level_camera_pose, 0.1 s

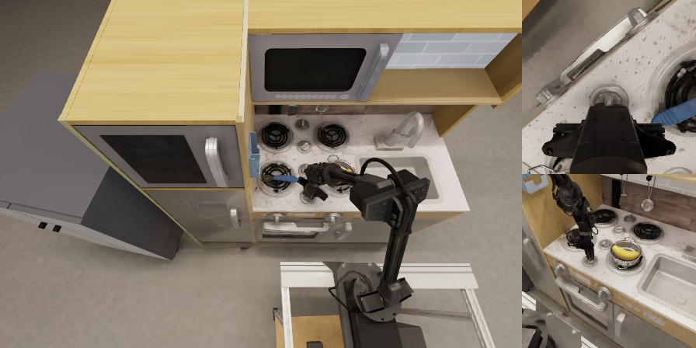R 151 738 291, 0 100 1, -77 -1 63, 9. Camera 767, 0 90 44, 100 0 0
R538684323500600501423499563009

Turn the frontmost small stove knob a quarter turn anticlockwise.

R538684322499600501403499524000
